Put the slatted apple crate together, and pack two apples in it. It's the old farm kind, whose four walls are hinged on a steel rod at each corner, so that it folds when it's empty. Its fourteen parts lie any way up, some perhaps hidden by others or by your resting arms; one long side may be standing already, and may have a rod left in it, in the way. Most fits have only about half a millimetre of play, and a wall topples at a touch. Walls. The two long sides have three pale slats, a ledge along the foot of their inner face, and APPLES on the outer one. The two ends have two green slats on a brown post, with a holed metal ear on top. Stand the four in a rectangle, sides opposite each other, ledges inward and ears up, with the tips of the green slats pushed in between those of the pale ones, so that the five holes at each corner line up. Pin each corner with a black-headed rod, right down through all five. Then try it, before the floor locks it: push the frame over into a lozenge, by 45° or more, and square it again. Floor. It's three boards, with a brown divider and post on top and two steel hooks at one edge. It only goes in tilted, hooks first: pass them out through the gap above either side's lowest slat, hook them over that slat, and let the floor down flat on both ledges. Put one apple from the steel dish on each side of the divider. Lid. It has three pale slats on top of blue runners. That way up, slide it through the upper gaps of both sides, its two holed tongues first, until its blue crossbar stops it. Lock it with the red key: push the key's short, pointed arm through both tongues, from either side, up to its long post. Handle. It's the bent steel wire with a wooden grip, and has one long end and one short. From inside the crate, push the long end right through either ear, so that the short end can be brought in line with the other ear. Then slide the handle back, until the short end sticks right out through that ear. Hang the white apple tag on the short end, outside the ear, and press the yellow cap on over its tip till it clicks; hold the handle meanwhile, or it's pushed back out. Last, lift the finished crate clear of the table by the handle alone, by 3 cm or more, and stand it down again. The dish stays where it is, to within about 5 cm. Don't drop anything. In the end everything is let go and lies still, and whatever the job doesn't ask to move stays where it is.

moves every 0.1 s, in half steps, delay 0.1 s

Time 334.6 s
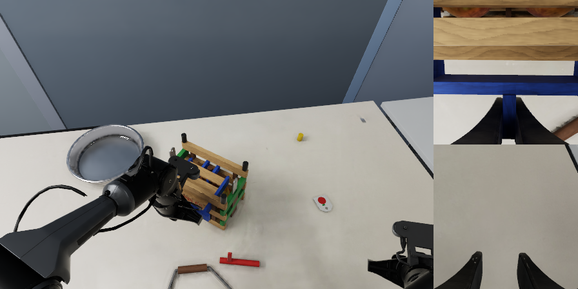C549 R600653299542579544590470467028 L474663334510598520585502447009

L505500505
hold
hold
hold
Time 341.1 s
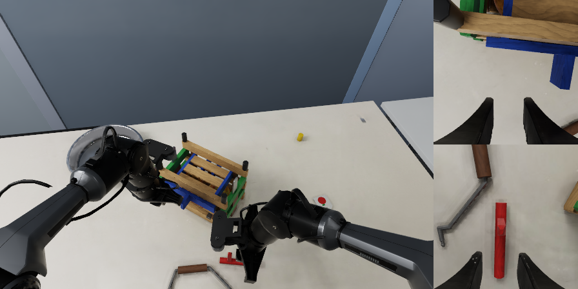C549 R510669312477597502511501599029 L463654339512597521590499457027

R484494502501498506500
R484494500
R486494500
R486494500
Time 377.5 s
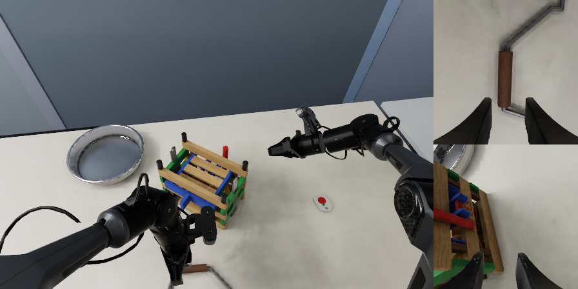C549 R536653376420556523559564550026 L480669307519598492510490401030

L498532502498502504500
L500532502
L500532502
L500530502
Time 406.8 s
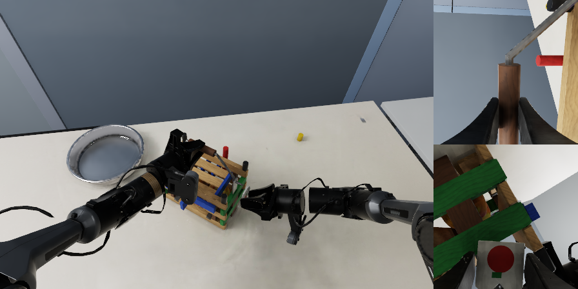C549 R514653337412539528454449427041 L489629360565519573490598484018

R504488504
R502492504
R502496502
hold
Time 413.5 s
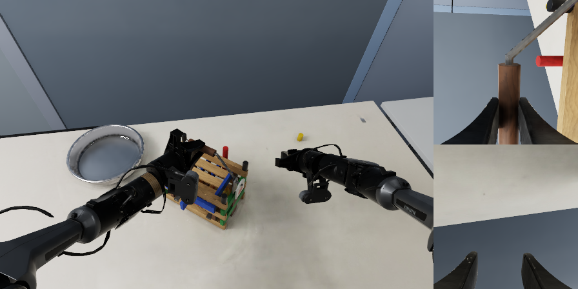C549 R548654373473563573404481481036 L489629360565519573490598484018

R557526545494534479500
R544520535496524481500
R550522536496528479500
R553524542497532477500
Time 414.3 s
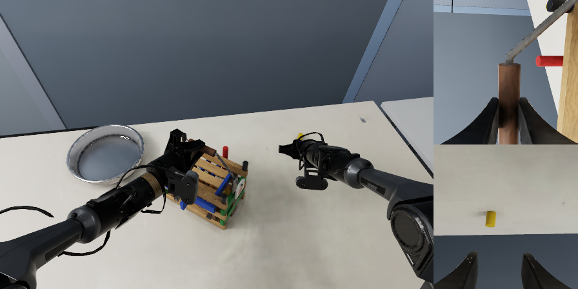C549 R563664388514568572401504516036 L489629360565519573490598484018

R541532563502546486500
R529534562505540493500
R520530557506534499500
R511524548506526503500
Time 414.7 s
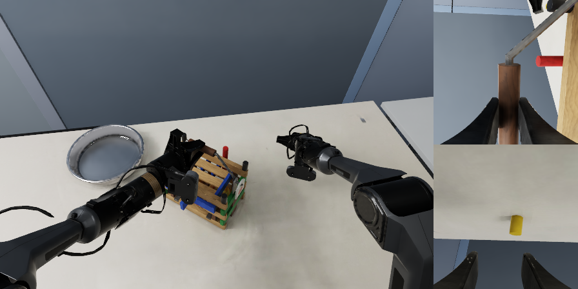C549 R568670399535565567408510538036 L489629360565519573490598484018

R506516539507518507500
R503512530505512507500
R501508524505510507500
R504506521503508506500
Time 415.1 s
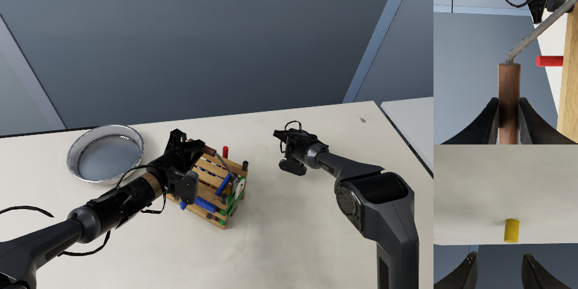C549 R568674406539565566412505547036 L489629360565519573490598484018

R506504517504506504500
R506502517504506504500
R506502517504506504500
R506502517504506504500
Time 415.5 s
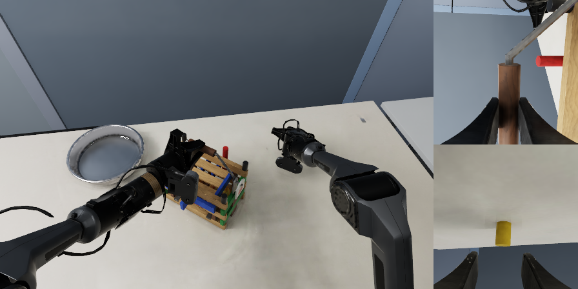C549 R567676409538565566413502549036 L489629360565519573490598484018

R507500513504506502500
R509498507
R510498501
R512496501
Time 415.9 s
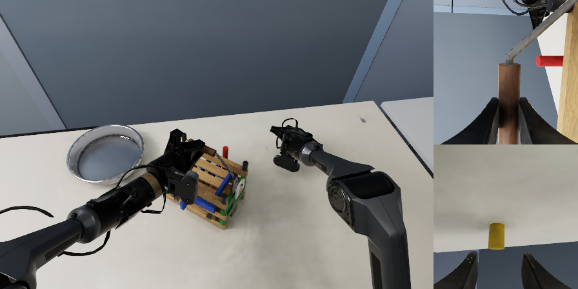C549 R566677411538565566414499550036 L489629360565519573490598484018

R512494501
R512494501
R510494501
R508496501
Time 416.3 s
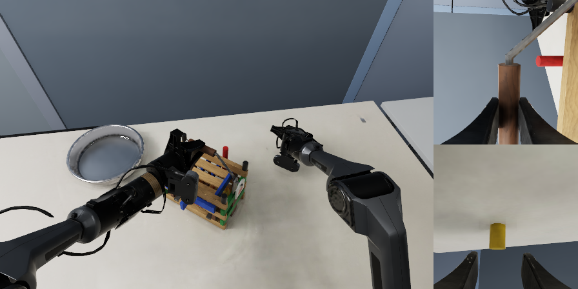C549 R566677411538565566414499551036 L489629360565519573490598484018

R506496501
R506496501
R504498500
hold
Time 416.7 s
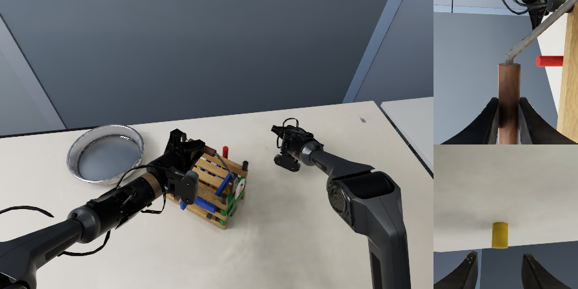C549 R567677411539564566414499552036 L489629360565519573490598484018

hold
hold
hold
R507508511
R512516519
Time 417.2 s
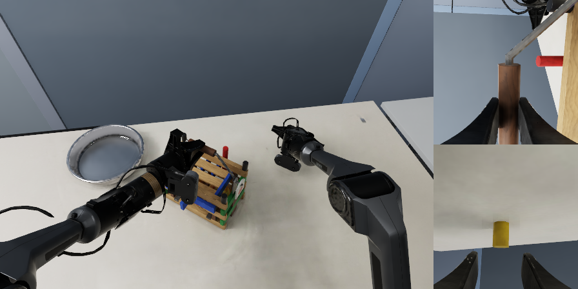C549 R567676411539564566414499552036 L489629360565519573490598484018

R514520522
R510524519
R504522517
R500520516
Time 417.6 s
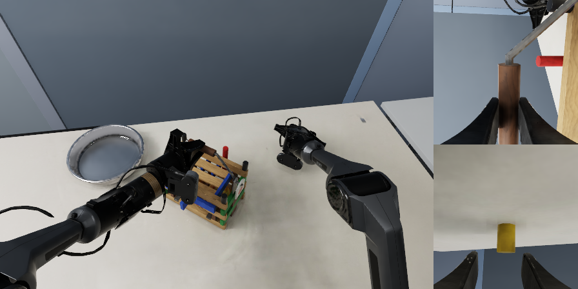C549 R571679414541563566415500553036 L489629360565519573490598484018

R497516512
R497516510
R497516510
R497518512
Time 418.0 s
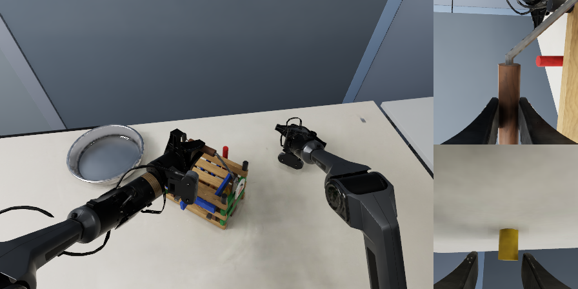C549 R572680416542563565415501553036 L489629360565519573490598484018

R497516512
R495512507
R491510505
R490508503
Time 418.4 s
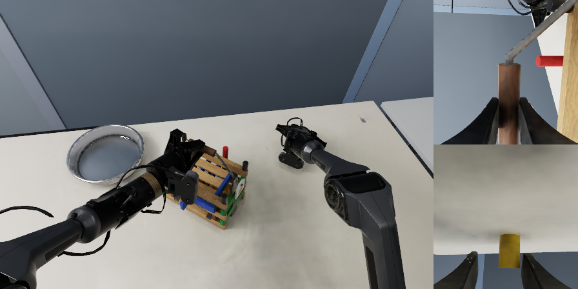C549 R573682417542563565415501553036 L489629360565519573490598484018

R490508503
R490508501
R490508501
R492506501
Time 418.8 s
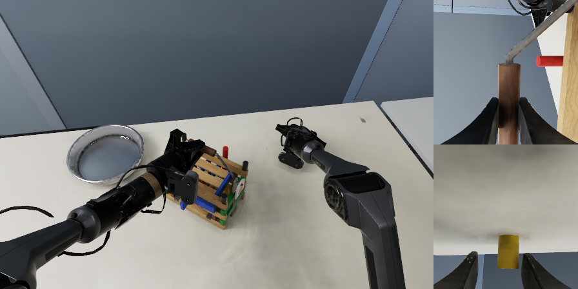C549 R573682417541564565415500553036 L489629360565519573490598484018

R494504501
hold
hold
hold
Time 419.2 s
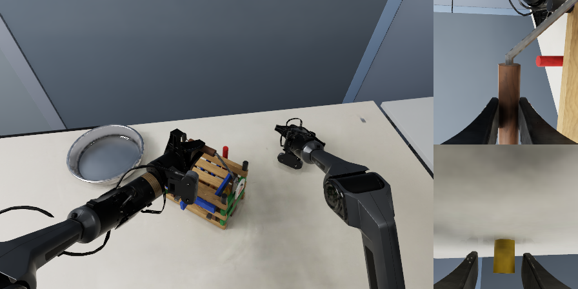C549 R572683417540564565415500552036 L489629360565519573490598484018

hold
R500500500500500500472
R500500500500500500472
R500500500500500500486
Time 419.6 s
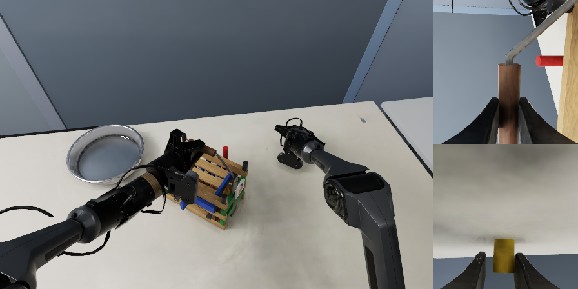C549 R572683418540564565415500552020 L489629360565519573490598484018

R500500500500500500492
R500500500500500500492
R500500500500500500492
R500478498
R500456498
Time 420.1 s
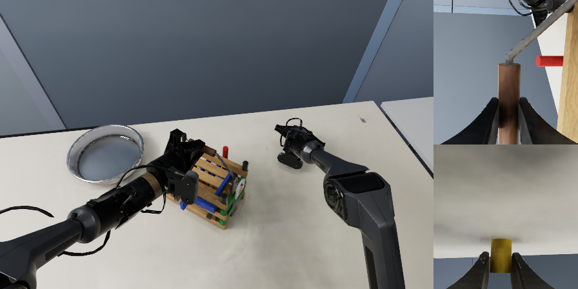C549 R572683417540564565415500552017 L489629360565519573490598484018

R498448484501506510490
R494444469503512523490
R494448451504520533490
R491460437502524538490
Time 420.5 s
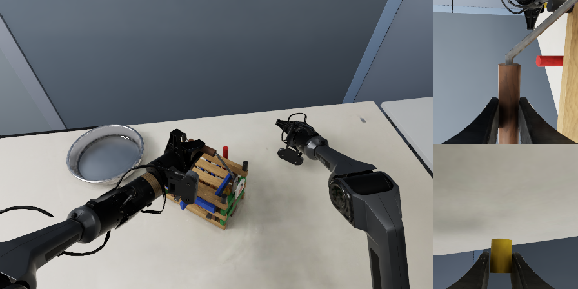C549 R570674414536567565417492555017 L489629360566519573490598484018

R490466430501528540490
R486468430501528542490
R484470430501528542490
R482472429501528544490
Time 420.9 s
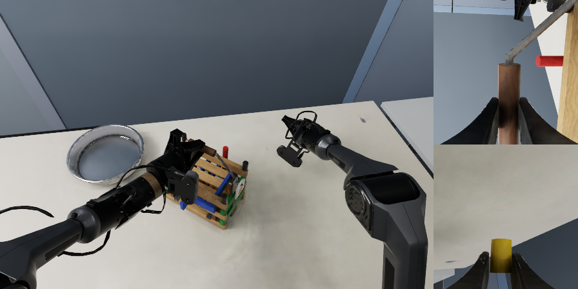C549 R569668404530574560430475567017 L489629360566519573490598484018

R478474429503528545490
R474474429503528545490
R472476430503528545490
R468478430501528544490
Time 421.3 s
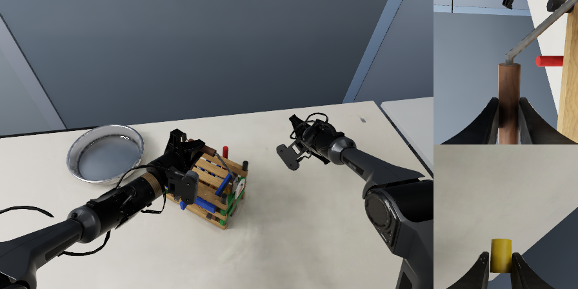C549 R567664394523579557447462575017 L489629360566519573490598484018

R464480429501526544490
R460482429501526544490
R458484431501526544490
R456484430501526544490
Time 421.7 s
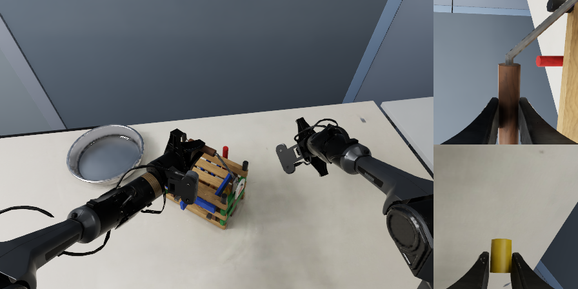C549 R562660383513583554469452582017 L489629360566519573490598484018

R453486432499526546490
R451486434499526546490
R447486433499526546490
R445486433499526546490
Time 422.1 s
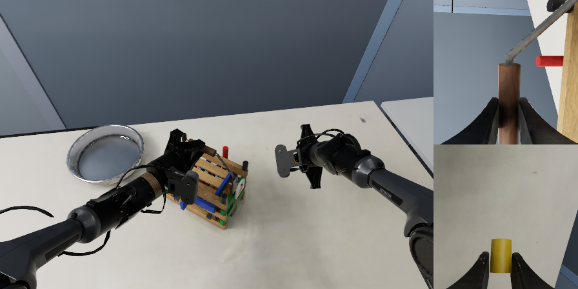C549 R556657372501585553492447585017 L489629360566519573490598484018

R441486435499526546490
R439486437497524546490
R435486438496524548490
R432486440496522548490
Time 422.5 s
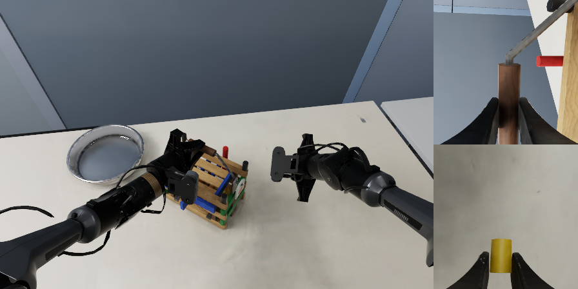C549 R547655362488584552516449585017 L489629360566519573490598484018

R426484441494520548490
R424482443495518546490
R443486457496514536490
R444488461494510532490
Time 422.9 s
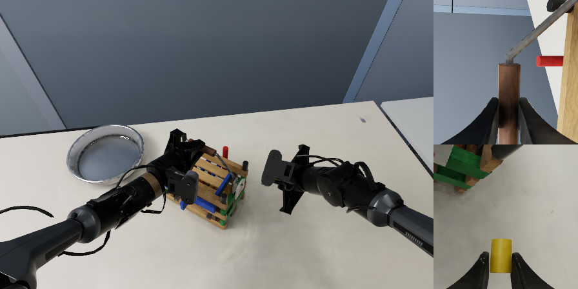C549 R536652353474581552536458583017 L489629360566519573490598484018

R446488464495508530490
R446486464495506528490
R453488468497506524490
R461490473498504520490
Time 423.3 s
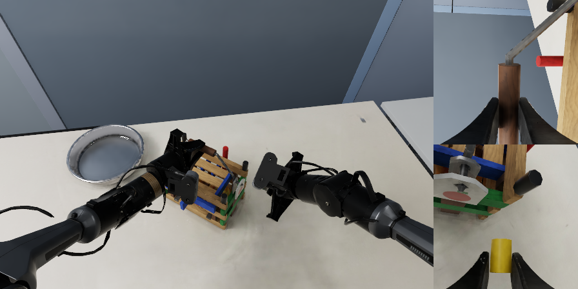C549 R528650348464578551544466583017 L489629360566519573490598484018

R468492478498504516490
R474492483496504514490
R478494485497502512490
R482494486499502510490
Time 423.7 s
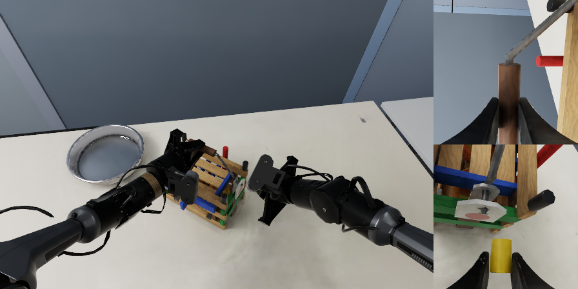C549 R523649345460576551548470583017 L489629360566519573490598484018

R482494486499502510490
R482494486499502508490
R483494488499502508490
R489496491499502506490
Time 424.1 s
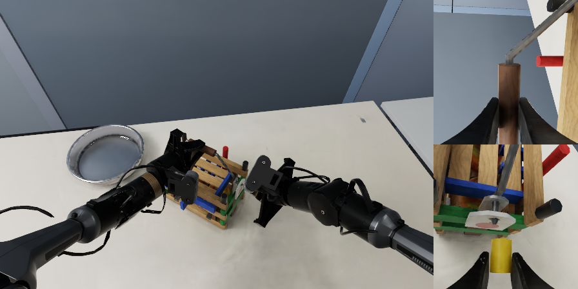C549 R521649343457575550549473583017 L489629360566519573490598484018

R495498493
R496498496
R498498496
R498500496
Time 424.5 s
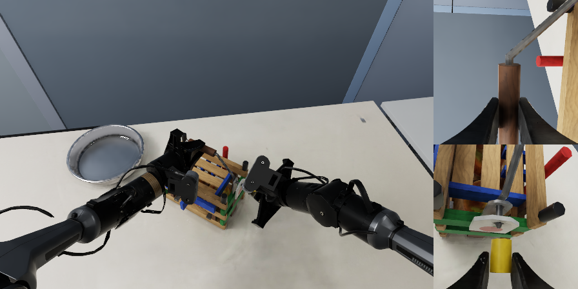C549 R520648343456575550550474583017 L489629360566519573490598484018

R498500496
R498500496
hold
hold
hold
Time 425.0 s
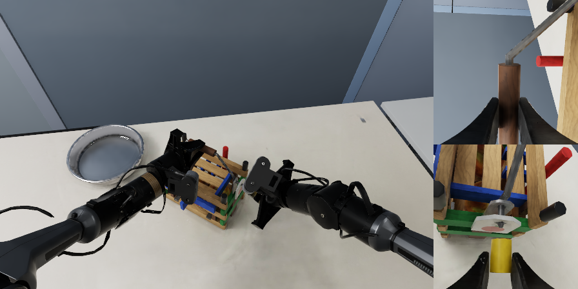C549 R520648342456574550550474583017 L489629360566519573490598484018

hold
R498508504
R497516508
R493520509
R491524509500498500490
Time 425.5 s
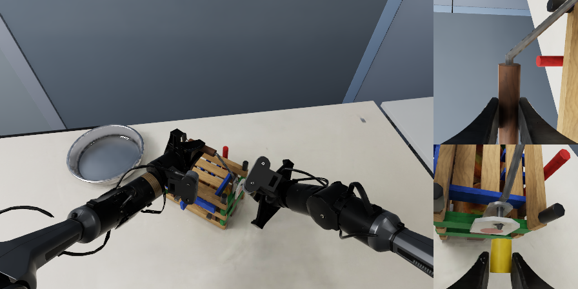C549 R519648343455573551551474582017 L489629360566519573490598484018

R489520509
R487514509
R485510508
R484504512
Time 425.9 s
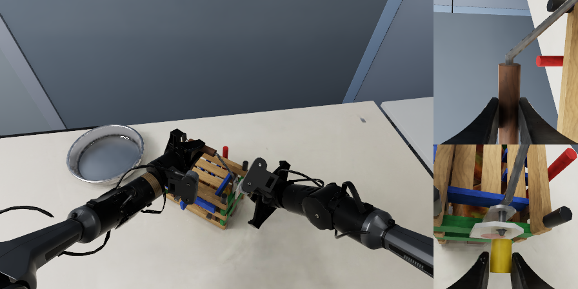C549 R518651344455573551551474582017 L489629360566519573490598484018

R482500516
R482498516
R488500513
R493500509
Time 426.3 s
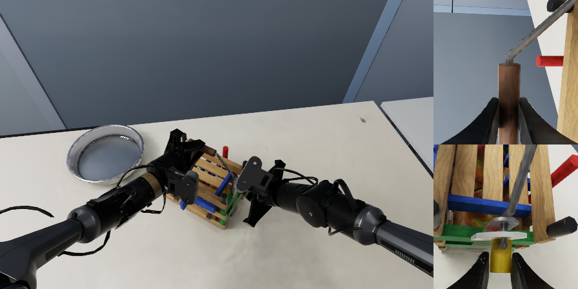C549 R515651345454573550551475582017 L489629360566519573490598484018

R497502508
R497502506
R497502506
R497500506
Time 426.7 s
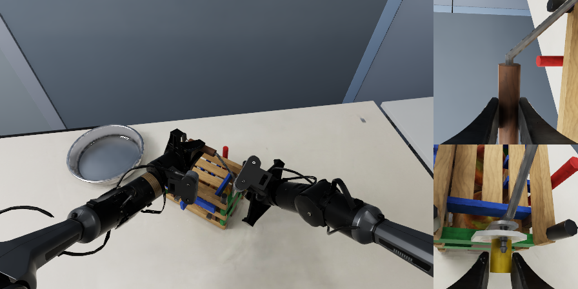C549 R515651345454573550551475582017 L489629360566519573490598484018

R500500504
hold
hold
hold
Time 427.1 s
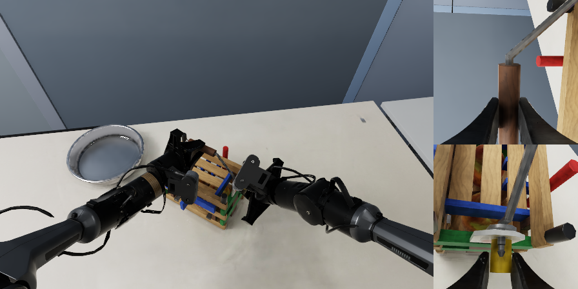C549 R514651346455573551550474582017 L489629360566519573490598484018

R511502493
R519502488
R518502488
R522500486
R524500485
R524500485
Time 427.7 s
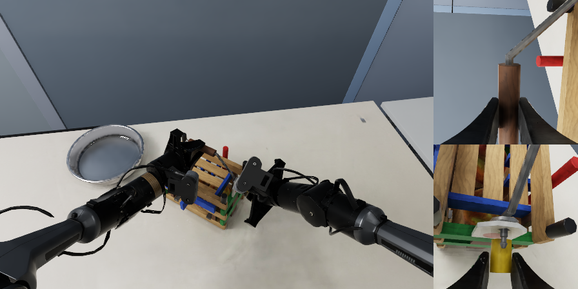C549 R516651345454573550549473583017 L489629360566519573490598484018

R518490484
R514480484
R512484485
R509490491
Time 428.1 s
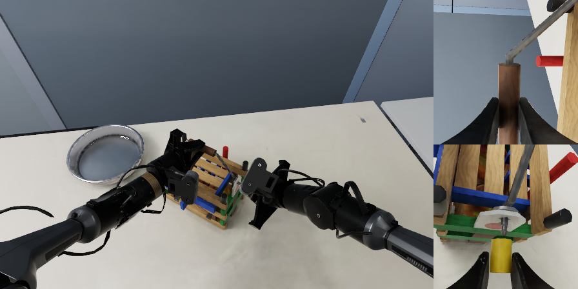C549 R518649343454574550549474583017 L489629360566519573490598484018

R506494497
R506494499
R504494498
R504494498
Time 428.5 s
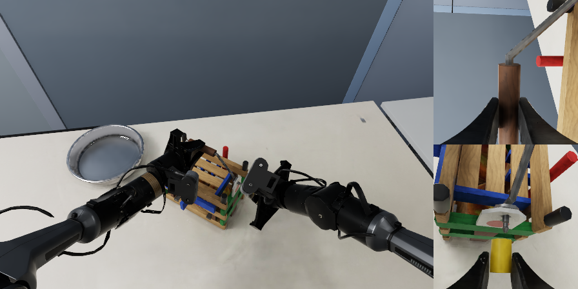C549 R518649342455574550549474583017 L489629360566519573490598484018

R504496500
R504498500
hold
hold
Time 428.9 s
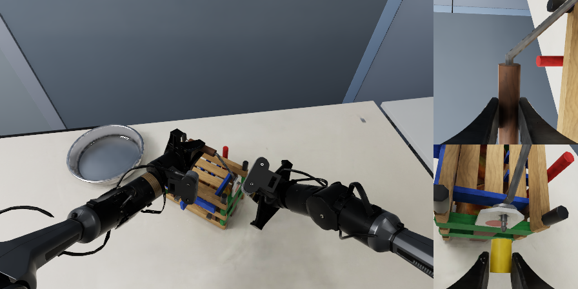C549 R519648342454573550550474583017 L489629360566519573490598484018

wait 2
R498502502
R496500504
R495500505
R493500505
R491502507
R491504507
R489504505
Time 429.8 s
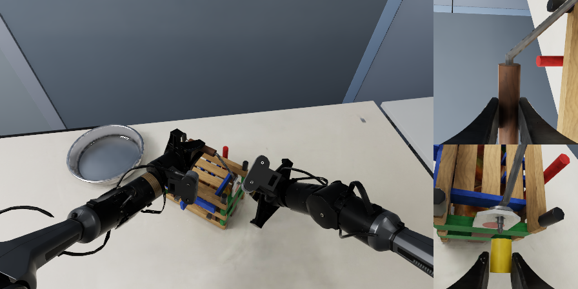C549 R519647343455573551550474582017 L489629360566519573490598484018

R489504505
R485504506
R481504508
R481504506
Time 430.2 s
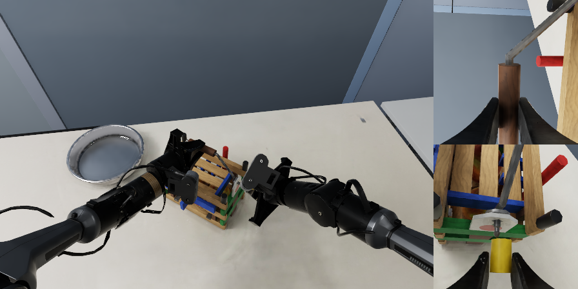C549 R518648344455573551551474582017 L489629360566519573490598484018

R487504505
R488502503
R488502503
R488502503
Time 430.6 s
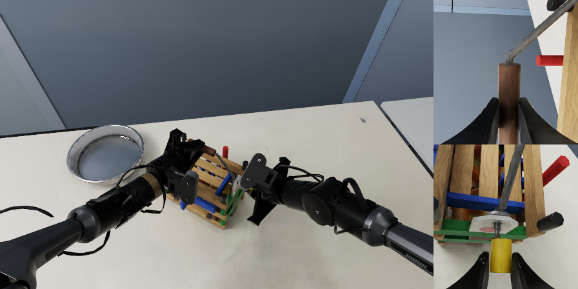C549 R518648344455574551551474582017 L489629360565519573490598484018

R488502503
R490500501
R490498501
R492498501 L502500498
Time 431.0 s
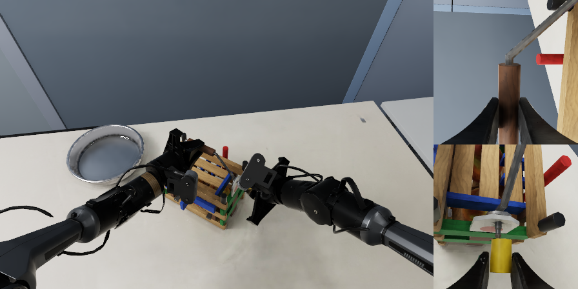C549 R517648345456574550551474582017 L489629360565519574490598484018

R492498501 L504500496
R494498499 L504500496
R494496499 L504500496
R496496502 L504500496
R496496502 L504498496
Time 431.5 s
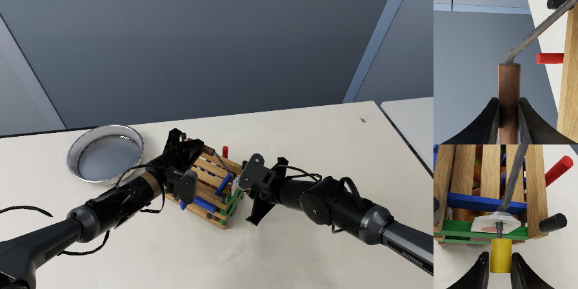C549 R517649345456574550550474583017 L488629361565519574490598484018

R496496502 L504500496
R496496502 L504500496
R496496502 L504500496
R498498502 L504500498
R498498500 L504500498
R498498500 L504500496
L504500498
L504500498
L504500498
R502498498 L504500498
R506500497500498500490 L504500498
R509498493 L502500498
R513498491502496500490
R517500494
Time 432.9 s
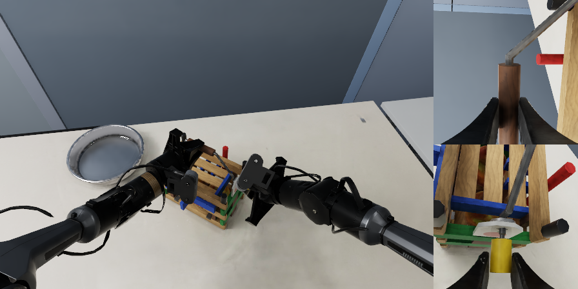C549 R516648344454573550548474583017 L489629360565519573490598484018

R521504492 L494500503
R521504492 L494500503
R521504492 L494500503
R521504492496504498490 L494500503
